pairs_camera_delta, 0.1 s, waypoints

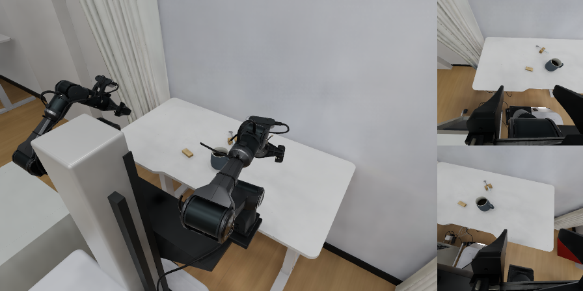R 140 25 908, 23 24 94, 94 20 -28, 100. L -397 -150 1098, 38 13 91, 85 34 -40, 100. Camera 943, 0 -77 -64

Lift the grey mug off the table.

R: position x=-17 y=-19 z=+69 rotation rx=-5.5 ry=-15.3 rz=-9.9
